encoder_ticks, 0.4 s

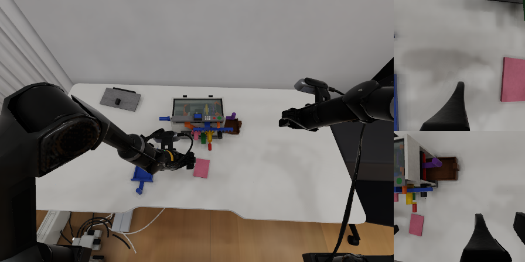R joints -5 98 -51 40 29 -39, 369 -270 205, 38 26 -89, 3 -96 -27, 39. L joints -38 126 -47 -7 -15 -34, 301 61 52, 36 -28 -89, -5 -96 28, 74. Camera 22 -2 684, 54 2 -84, 3 -100 0
1995,3166,1466,2498,2377,1610,39,1614,3477,1519,1968,1880,1661,74

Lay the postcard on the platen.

1995,3166,1466,2498,2377,1610,38,1470,3520,1504,1584,1747,1975,74
